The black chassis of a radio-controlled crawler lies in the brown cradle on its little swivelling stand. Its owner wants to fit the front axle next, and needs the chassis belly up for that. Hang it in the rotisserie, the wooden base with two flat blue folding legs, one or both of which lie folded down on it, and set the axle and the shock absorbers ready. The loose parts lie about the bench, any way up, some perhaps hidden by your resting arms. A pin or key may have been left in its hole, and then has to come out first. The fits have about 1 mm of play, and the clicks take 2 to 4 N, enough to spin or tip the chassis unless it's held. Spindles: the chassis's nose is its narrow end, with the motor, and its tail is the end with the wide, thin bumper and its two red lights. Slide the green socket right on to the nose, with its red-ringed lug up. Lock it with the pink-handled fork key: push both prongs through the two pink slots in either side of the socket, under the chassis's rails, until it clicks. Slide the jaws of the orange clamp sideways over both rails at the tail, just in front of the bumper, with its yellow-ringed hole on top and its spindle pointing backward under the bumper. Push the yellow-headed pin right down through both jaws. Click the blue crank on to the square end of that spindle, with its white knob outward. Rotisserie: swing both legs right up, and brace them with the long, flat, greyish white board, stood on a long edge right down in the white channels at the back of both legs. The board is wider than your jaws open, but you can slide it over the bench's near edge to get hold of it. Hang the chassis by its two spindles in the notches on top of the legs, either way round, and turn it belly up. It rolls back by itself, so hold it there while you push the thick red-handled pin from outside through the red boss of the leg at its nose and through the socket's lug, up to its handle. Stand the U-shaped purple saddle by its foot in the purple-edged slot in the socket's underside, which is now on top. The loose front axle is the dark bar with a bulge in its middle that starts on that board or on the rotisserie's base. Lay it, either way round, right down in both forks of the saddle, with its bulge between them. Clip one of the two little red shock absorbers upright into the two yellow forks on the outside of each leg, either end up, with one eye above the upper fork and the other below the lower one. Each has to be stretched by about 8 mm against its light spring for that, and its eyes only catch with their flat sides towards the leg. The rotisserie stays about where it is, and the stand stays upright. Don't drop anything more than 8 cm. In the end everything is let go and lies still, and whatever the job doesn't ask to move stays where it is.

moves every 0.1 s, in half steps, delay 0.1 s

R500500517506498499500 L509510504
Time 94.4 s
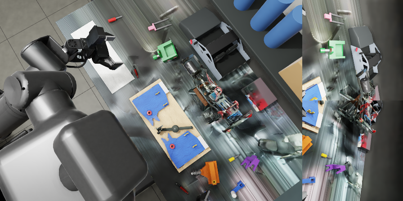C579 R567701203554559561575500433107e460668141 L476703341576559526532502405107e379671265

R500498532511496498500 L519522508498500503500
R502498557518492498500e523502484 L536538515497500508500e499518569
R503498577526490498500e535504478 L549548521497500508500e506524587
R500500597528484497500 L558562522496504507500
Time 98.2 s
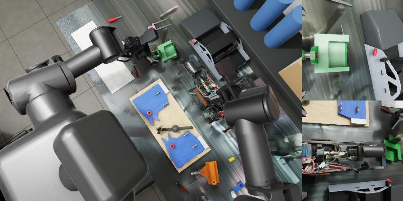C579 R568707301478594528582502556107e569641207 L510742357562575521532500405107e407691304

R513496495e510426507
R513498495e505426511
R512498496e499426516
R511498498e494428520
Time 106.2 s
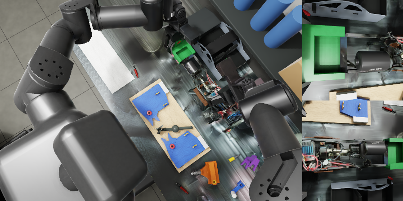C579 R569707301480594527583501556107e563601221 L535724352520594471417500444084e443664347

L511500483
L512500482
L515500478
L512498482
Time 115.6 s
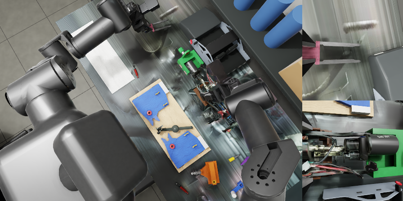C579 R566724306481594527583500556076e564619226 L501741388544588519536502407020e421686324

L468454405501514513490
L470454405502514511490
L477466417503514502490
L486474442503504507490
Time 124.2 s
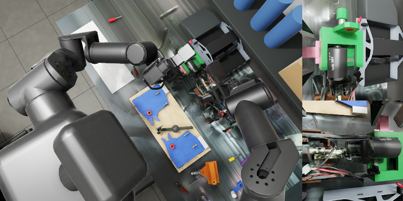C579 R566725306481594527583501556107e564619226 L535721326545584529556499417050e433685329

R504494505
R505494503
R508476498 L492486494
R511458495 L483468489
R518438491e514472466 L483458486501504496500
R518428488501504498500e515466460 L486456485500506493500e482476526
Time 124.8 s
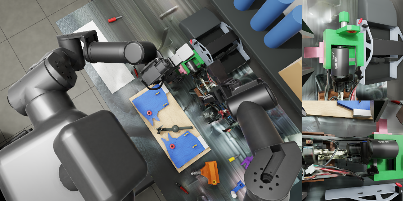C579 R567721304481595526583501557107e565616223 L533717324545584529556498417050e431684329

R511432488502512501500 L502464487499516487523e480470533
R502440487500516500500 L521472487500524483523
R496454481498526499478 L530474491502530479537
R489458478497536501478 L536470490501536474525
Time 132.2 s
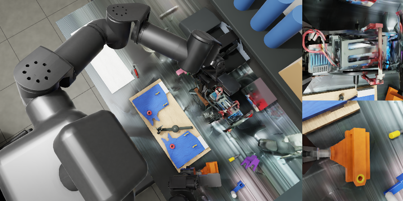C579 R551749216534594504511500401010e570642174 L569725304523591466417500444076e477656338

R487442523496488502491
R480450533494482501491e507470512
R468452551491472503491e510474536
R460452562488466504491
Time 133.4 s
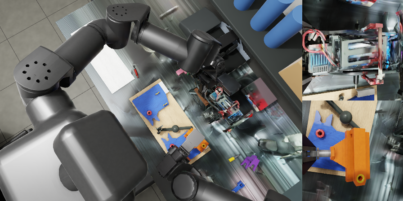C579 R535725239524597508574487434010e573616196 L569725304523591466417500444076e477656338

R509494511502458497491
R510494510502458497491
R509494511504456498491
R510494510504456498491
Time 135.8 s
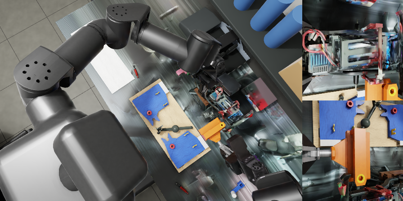C579 R577719244479591535583498555010e569603172 L569725304523591466417500444076e477656338

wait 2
R501500503
R504500501
R507500500
R507500500
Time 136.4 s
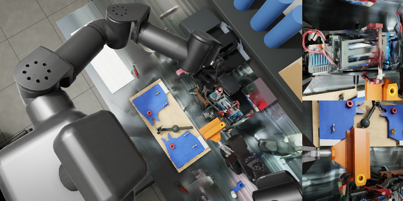C579 R577719244478591535583498556010e569604172 L569725304523591466417500444076e477656338

R509500504e501516488
R513498506e502518489
R515498510
R513500509
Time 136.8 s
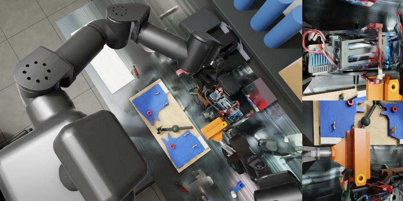C579 R579719245478591535583499556010e569606171 L569725304523591466417500444076e477656338

R512500511
R512498511
R512498511
R512500511
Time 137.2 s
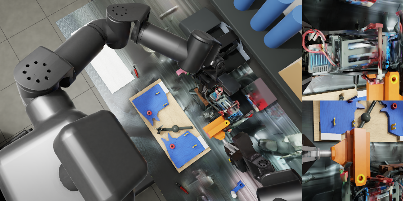C579 R581719246478591535583498555010e570606172 L569725304523591466417500444076e477656338

R517500514
R522500517
R524498519
R524498519
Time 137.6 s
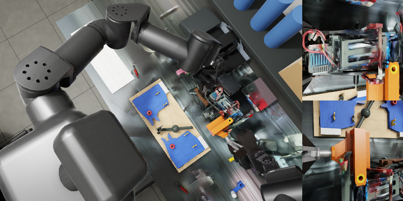C579 R585719249478591535583498555010e571607175 L569725304523591466417500444076e477656338

R517500511
R517500511
R517500514
R516498516
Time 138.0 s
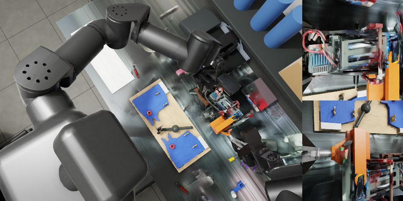C579 R589719251478591535583499555010e571608177 L569725304523591466417500444076e477656338

R515500513
R515500513
R515498513
R509498508
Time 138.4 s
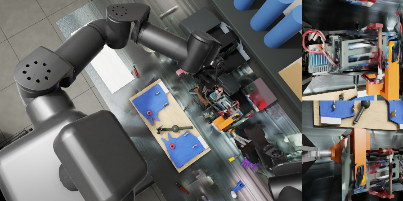C579 R592719253478591535583498555010e572609180 L569725304523591466417500444076e477656338

R509500508
R510500510
R509498508
R507498507
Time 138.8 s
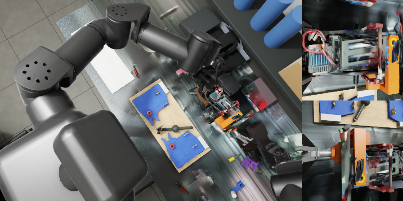C579 R594719255479591535583498555010e572610182 L569725304523591466417500444076e477656338

R507500507
R507500507
R507500507
R509498508
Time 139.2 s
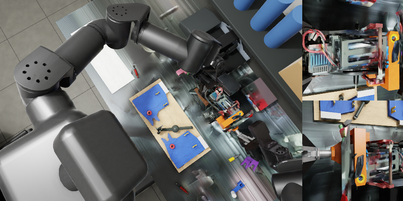C579 R596719256478591535583498555010e573611183 L569725304523591466417500444076e477656338

R509500508
R505500506
R504500505
R505498506
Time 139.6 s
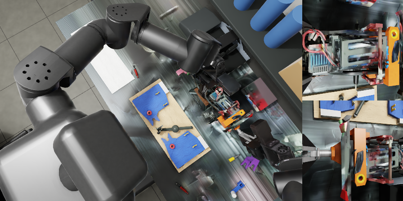C579 R597719257479591535583498555010e573611184 L569725304523591466417500444076e477656338

R507498507
R504500508
R504500508
R507500507
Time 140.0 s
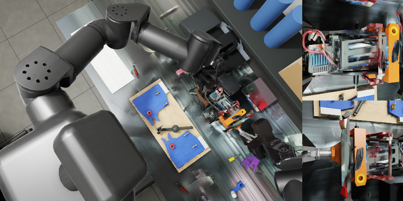C579 R598719257479591535583498555010e573612185 L569725304523591466417500444076e477656338

R509498508
R505498506
R502500504
hold
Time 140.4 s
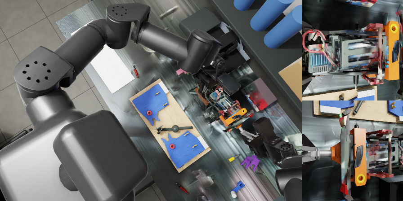C579 R599719258478591535583499555010e573612186 L569725304523591466417500444076e477656338

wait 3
R501500503
R500500500
R500498500500498500531
R500498500500498500531
R498500499500500500524
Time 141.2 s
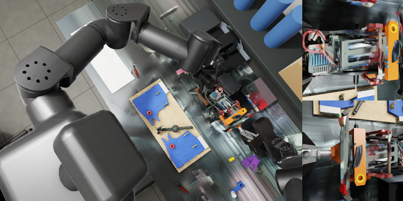C579 R599719258478591535583498556024e573612186 L569725304523591466417500444076e477656338

R498500499500500500507
hold
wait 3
R504484491
R508466484
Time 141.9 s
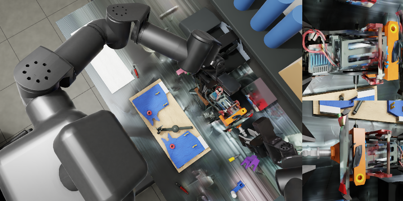C579 R599718258478591535583498556039e573612185 L569725304523591466417500444076e477656338

R511460481501496498500
R508464481502490497500
R501480481503478492500
R498494482502468489500
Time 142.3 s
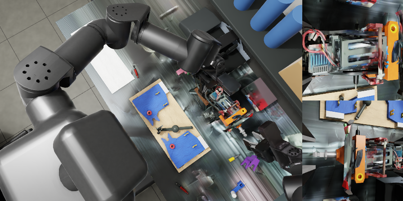C579 R600712255478591535581497559039e572609182 L569725304523591466417500444076e477656338

R493500478502462489500
R497502476503460488500
R495504475503458488500
R494504474503458488500
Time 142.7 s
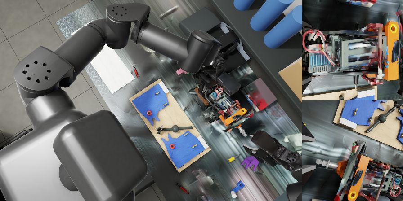C579 R599710251476592530556488582039e572609180 L569725304523591466417500444076e477656338

R494504474505458486500
R495506475503458485500
R495516475501462481500
R492524476501464477500
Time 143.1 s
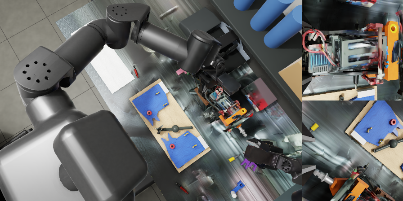C579 R598711246477594525530482594039e572609179 L569725304523591466417500444076e477656338

R485532475499466473500
R486538474497470469500
R485546473496472466500
R482552473496476463500
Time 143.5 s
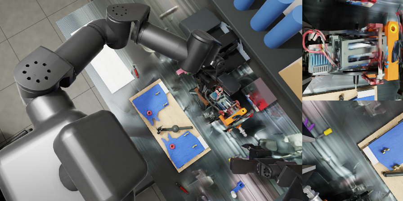C579 R597719240496598520497480598039e571606178 L569725304523591466417500444076e477656338

R477554473496478463500
R476556472498476464500
R479558471496478463500
R475562469495478465500e507546490
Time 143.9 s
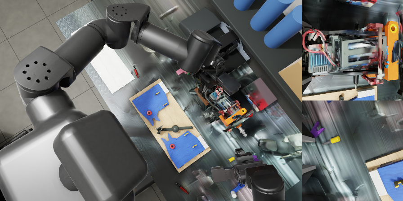C579 R596730235522595520475486596039e571607176 L569725304523591466417500444076e477656338

R471560471495478468500e508558491
R473558469497482469500
R476546474496486478500
R479538478495490487500
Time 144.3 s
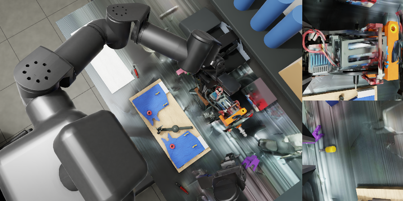C579 R593740231544587523459497591039e572617176 L569725304523591466417500444076e477656338

R491520489497494493500e501530488
R491512492e498518482
hold
hold
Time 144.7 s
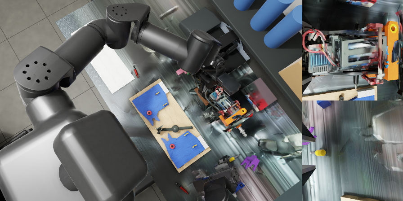C579 R591743229546586523455500589039e573621176 L569725304523591466417500444076e477656338

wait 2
R508510503
R513520506
R514526507
R514528507e499530497
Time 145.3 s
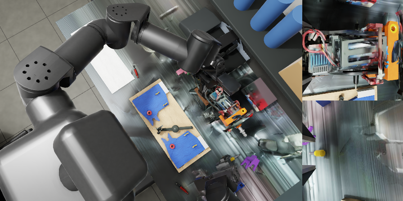C579 R593745229547585523456500590039e573623176 L569725304523591466417500444076e477656338

R516528508e498530496
R517528507
R514526507
R512526508499498502500
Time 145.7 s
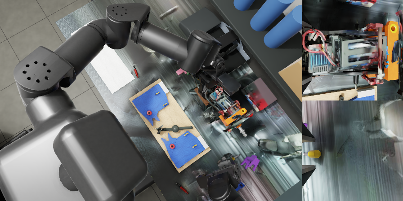C579 R597751231547585523456500590039e573628177 L569725304523591466417500444076e477656338

R507516504499498502461
R502504504500498500461
R499500502500500500474
R499500502500500500487
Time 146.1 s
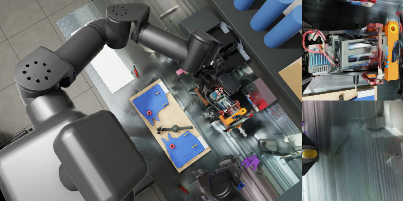C579 R598754231546586523455500589014e573630179 L569725304523591466417500444076e477656338

R499500502500500500487
R499500502500500500487
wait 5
R497482501
R497462501
R505442503501502506490
R507432504503502509490
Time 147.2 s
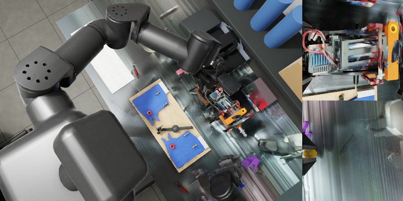C579 R597749232545587522455500589014e573626177 L569725304523591466417500444076e477656338

R514424515505508521490
R513428516507512532490
R526416530511512534490e487450472
R527416528510516538490
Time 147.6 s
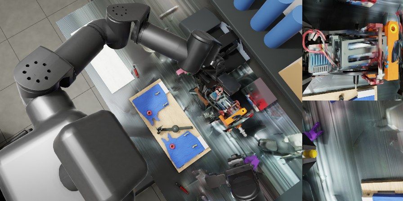C579 R597736234527593523462489592014e571615172 L569725304523591466417500444076e477656338

R530412530511516537490
R528414526511514537490
R526418525510514538490
R526420525507516539490
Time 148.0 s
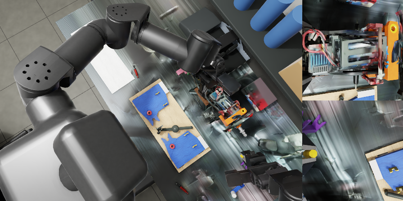C579 R599722238503596527476475594014e570609171 L569725304523591466417500444076e477656338

R525422524507516539490
R523426520507516539490
R520436521507518536490
R517446521507520536490
